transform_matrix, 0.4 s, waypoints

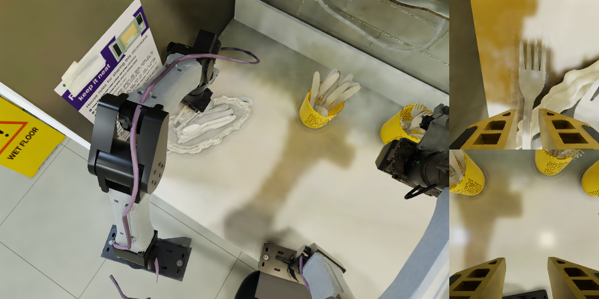R 219 -316 228, 31 -12 -94, -38 -93 -1, 38. L 404 131 29, 12 19 -97, -40 -89 -22, 18. Camera 63 12 760, 28 1 -96, 9 -100 1
right matrix: 0.873 -0.378 0.308 0.219 -0.360 -0.926 -0.115 -0.316 0.329 -0.010 -0.944 0.228; gripper: 0.038
left matrix: 0.910 -0.395 0.121 0.404 -0.412 -0.891 0.192 0.131 0.032 -0.225 -0.974 0.029; gripper: 0.018

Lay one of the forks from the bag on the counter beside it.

right matrix: 0.873 -0.378 0.310 0.219 -0.360 -0.926 -0.116 -0.316 0.331 -0.010 -0.944 0.228; gripper: 0.039
left matrix: 0.905 -0.423 0.056 0.394 -0.426 -0.895 0.132 0.138 -0.006 -0.144 -0.990 0.036; gripper: 0.019
